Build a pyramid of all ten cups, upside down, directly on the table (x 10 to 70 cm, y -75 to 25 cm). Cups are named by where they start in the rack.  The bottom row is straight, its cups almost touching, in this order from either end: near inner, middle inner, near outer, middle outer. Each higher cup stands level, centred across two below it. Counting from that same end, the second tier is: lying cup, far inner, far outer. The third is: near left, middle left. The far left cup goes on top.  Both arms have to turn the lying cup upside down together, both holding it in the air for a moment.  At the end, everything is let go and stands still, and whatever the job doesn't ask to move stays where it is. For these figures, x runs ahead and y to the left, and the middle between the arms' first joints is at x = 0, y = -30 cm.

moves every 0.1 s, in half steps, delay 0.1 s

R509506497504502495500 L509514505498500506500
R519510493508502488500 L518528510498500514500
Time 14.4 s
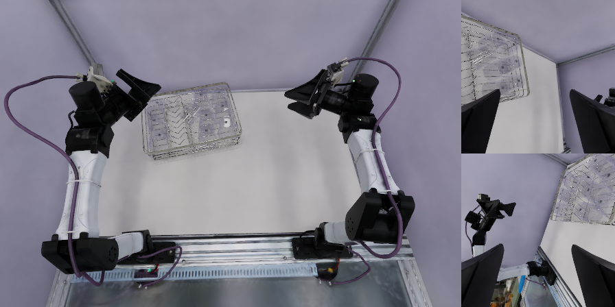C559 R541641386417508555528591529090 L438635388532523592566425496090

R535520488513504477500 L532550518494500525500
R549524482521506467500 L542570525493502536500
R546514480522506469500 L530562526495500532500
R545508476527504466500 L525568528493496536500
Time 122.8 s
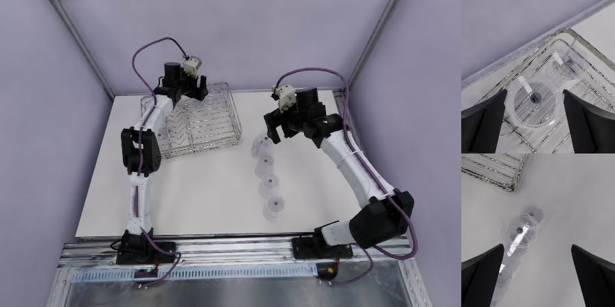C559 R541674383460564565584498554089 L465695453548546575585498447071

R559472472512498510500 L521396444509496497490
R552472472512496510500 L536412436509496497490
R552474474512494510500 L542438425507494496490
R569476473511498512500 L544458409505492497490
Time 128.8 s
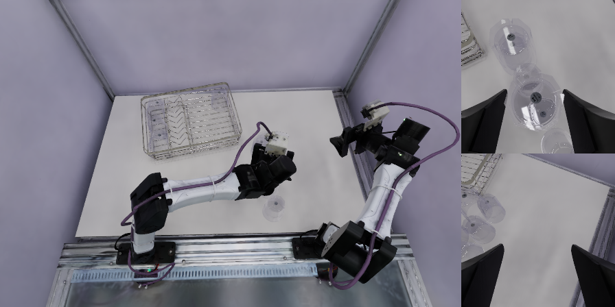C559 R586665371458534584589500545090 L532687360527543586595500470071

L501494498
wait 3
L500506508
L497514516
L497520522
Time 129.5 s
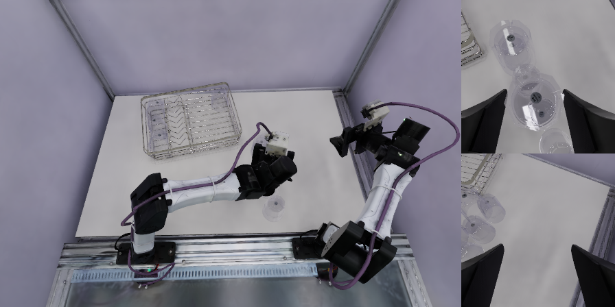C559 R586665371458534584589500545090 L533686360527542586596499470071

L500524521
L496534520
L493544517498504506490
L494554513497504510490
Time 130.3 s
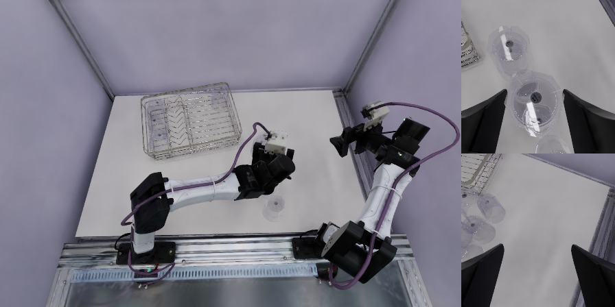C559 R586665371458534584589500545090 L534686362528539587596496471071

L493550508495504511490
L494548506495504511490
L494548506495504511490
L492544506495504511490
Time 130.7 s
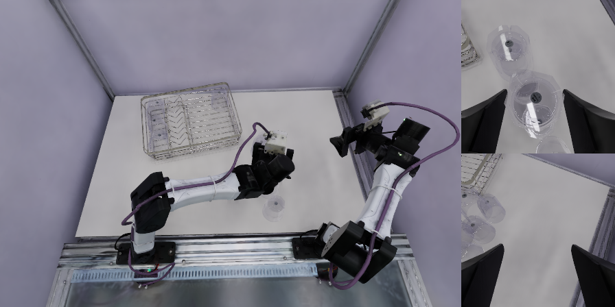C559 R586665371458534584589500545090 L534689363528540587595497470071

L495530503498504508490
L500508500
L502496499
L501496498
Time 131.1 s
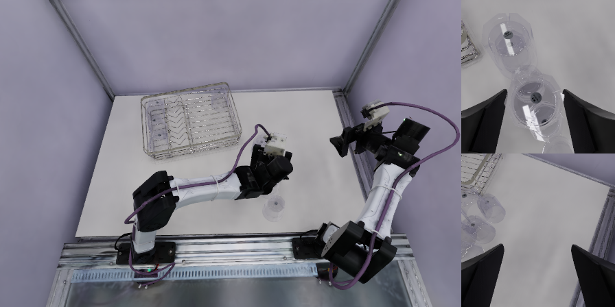C559 R586665371458534584589500545090 L533693363528543586595500469071

L499496498
L499496498
L499496498
L499496498
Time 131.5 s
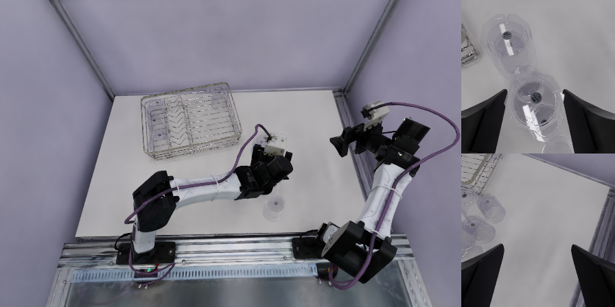C559 R586665371458534584589500545090 L533693363528542586595500469071

L498496499
L499496498
L498496499
L498496499
L499496498500498500519
L499496498500498500519
L499496498500498500518
L498496499
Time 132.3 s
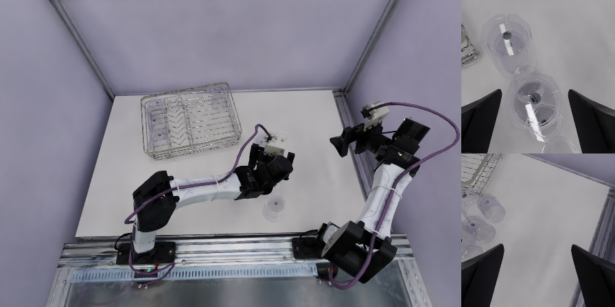C559 R586665371458534584589500545090 L533693363528542586595500469089

L498496499
L498496499
L500496500
L499472502
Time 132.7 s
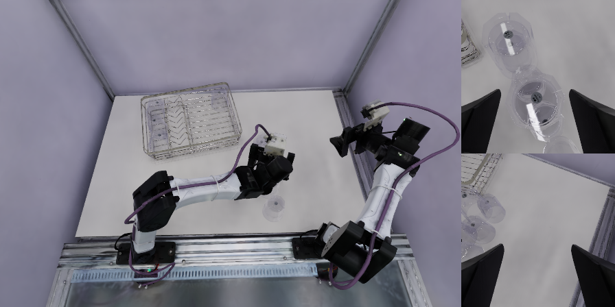C559 R586665371458534584589500545090 L532693363527543586595501469089

L499450502
L497416511501502496500
L491390522504504495500
L478412546504508495500
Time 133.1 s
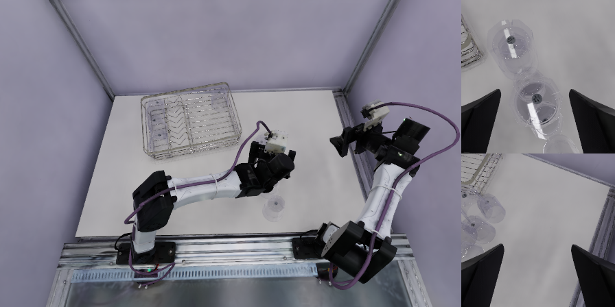C559 R586665371458534584589500545090 L533686364527542586595500470089

L464444569505510497500
L455484585504514499500
L461508588506518502500
L471518583506522500500
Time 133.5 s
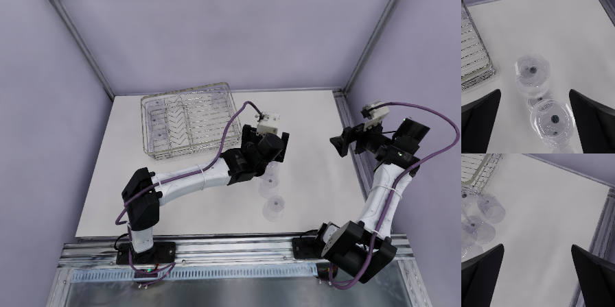C559 R586665371458534584589500545090 L524679376528540587595499470089

L479510582509524497500
L496496555508522494500
L493490556511522493500
L492488560511524493500
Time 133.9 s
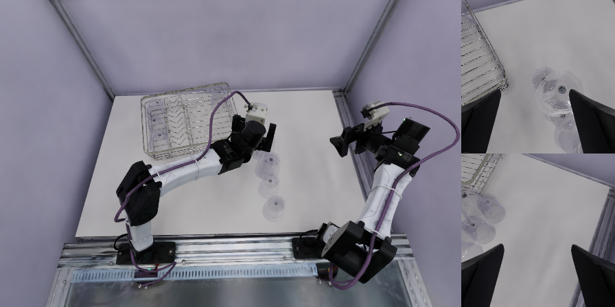C559 R586665371458534584589500545090 L519682386532539586594500466089

L482496574511524493500
L483496562510520495500
L485500562510520495500
L492506560509524497500
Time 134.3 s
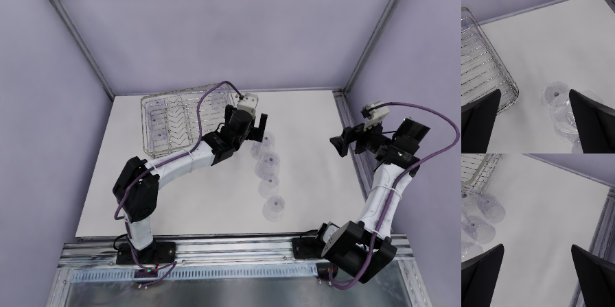C559 R586665371458534584589500545090 L513681397535535587593499463089

L486514573509526497500
L490520562507520498500
L488526565506520500500
L495524565509524499500
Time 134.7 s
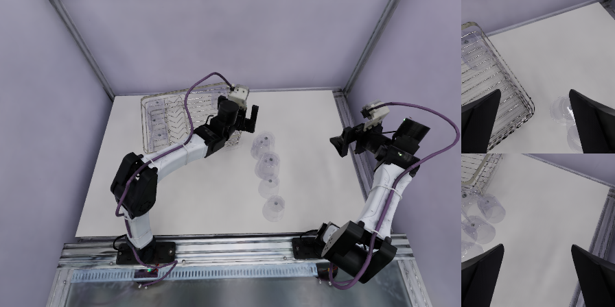C559 R586665371458534584589500545090 L508681407539533586591498459089

L491518579511526497500
L494508569511520497500
L490498574512520495500
L497490572514522494500
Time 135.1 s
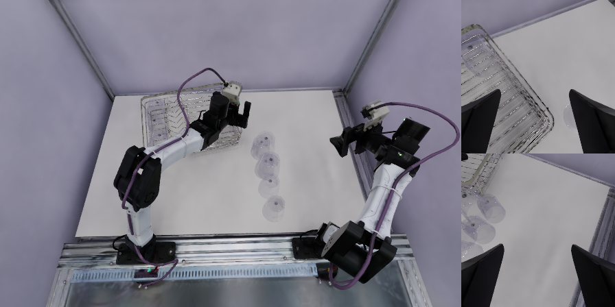C559 R586665371458534584589500545090 L503685416543533584589498455089

L491490585517526493500
L477500596516524495500
L473508596514524496500
L478508592514526496500
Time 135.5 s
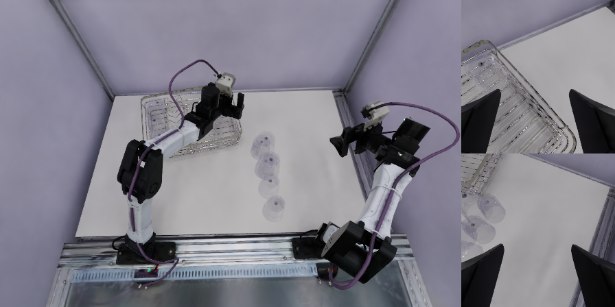C559 R586665371458534584589500545090 L498685428548529583587498450089

L484508587516528495500
L485514583516528495500
L481520584516526496500
L482528580516526496500
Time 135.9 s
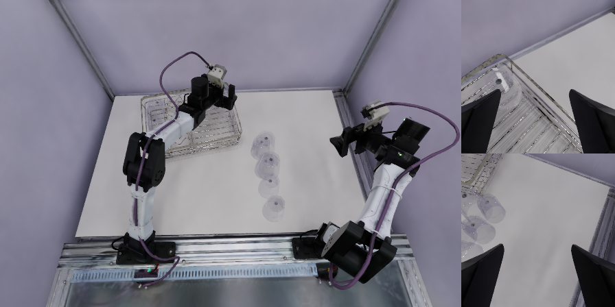C559 R586665371458534584589500545090 L492688442554525580584497445089

L484528573515524498500
L488528559513524498500
L492524548513522498500
L498516535511520499500
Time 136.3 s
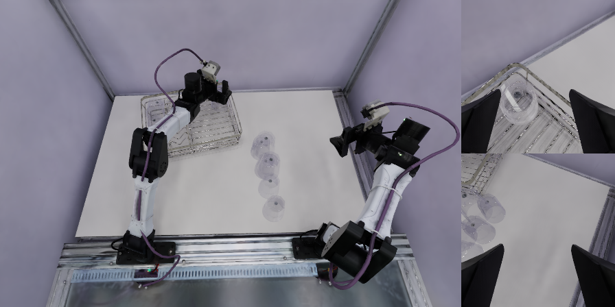C559 R586665371458534584589500545090 L488692452558522578581497441089

L500516527511518499500
L499514525511516499500
L498520520508514500500
L496524522508512500500
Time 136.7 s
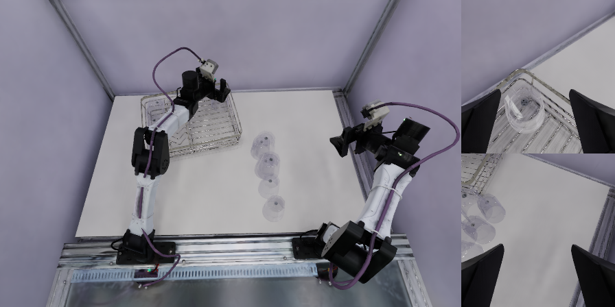C559 R586665371458534584589500545090 L488693455561520577578498438089

L494524521508512500500
L496520522508512500500
L496518522508512500500
L495516517508512500500
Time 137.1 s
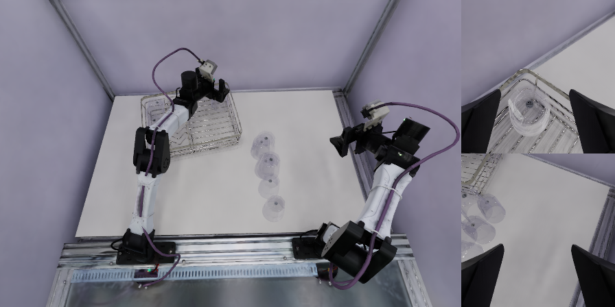C559 R586665371458534584589500545090 L486695458562519576578498437089

L498516512506510502500
L498518506504510501500
L501516504506510502500
L501516504504510501500
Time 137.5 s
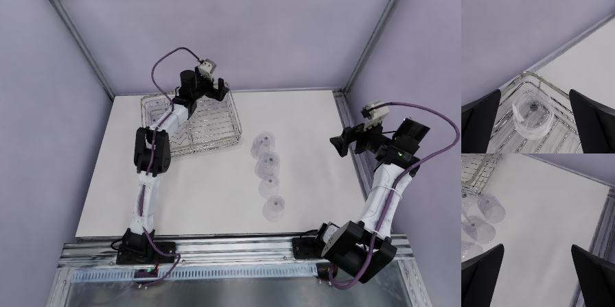C559 R586665371458534584589500545090 L486694459562518576577498437089

L501518504504510501500
L501516504504508501500
L499510502504506501500
hold
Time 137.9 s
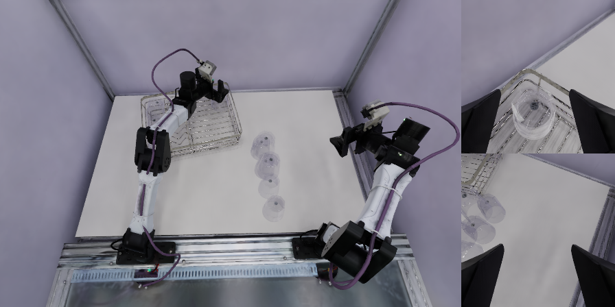C559 R586665371458534584589500545090 L486698459565519574575499434089

L504488501
L502488501
L501492502
L500494500
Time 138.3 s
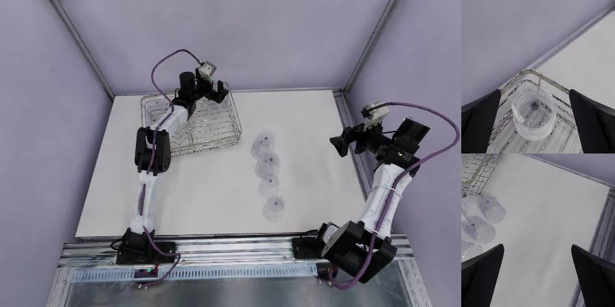C559 R586665371458534584589500545090 L486697459566517573574500433089

L500496500
hold
hold
L498516499500498500495
L500530500500498500495
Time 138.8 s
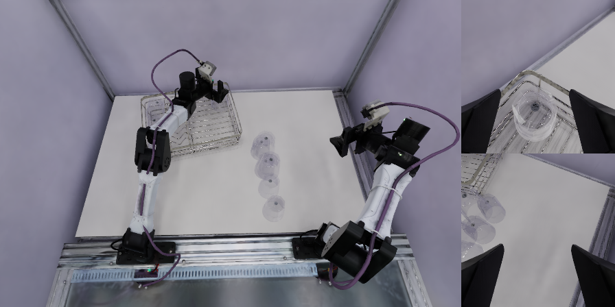C559 R586665371458534584589500545090 L486697459566517573574500433088

L498542499498498499495
L499550498
L497564497493498502500
L497568497491498501500
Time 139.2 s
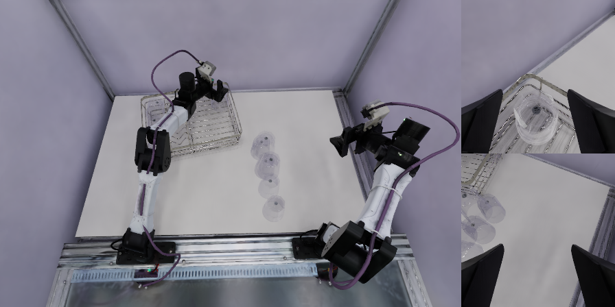C559 R586665371458534584589500545090 L486697460566513574574502433084

L497568495491498501500
L497566495491498501500
L497562495491498501500
L497560495491498501500
